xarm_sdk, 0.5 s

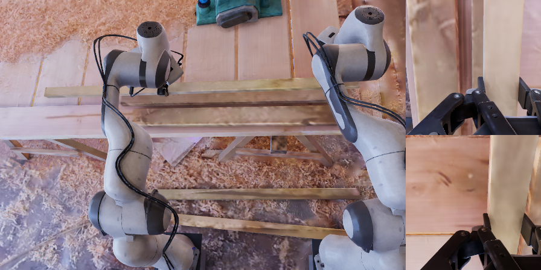R 562 -238 919, 0 11 -99, -100 0 0, 40. L 561 322 903, -1 12 -99, 100 0 -1, 40. Camera -5 -9 1986, 33 16 -93, 5 -99 -15
right.set_servo_cartesian([561.9, -238.4, 919.0, 179.9, 6.4, -89.8])
right.set_gripper_position(384)
left.set_servo_cartesian([560.8, 321.9, 903.1, -179.2, -7.1, 89.7])
left.set_gripper_position(388)

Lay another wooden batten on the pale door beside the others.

right.set_servo_cartesian([616.4, -221.3, 879.4, 180.1, 7.6, -89.2])
right.set_gripper_position(0)
left.set_servo_cartesian([612.7, 332.4, 871.6, -180.0, -7.9, 90.5])
left.set_gripper_position(4)
